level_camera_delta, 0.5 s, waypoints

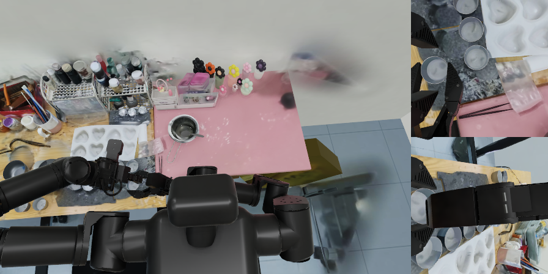R -305 1125 244, -88 47 11, 12 1 99, 53. L -305 1067 252, 2 99 10, 99 0 -13, 66. Camera 1160, 0 93 38, 100 0 0

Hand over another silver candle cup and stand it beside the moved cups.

R499465505501501501495 L500500500500500500501
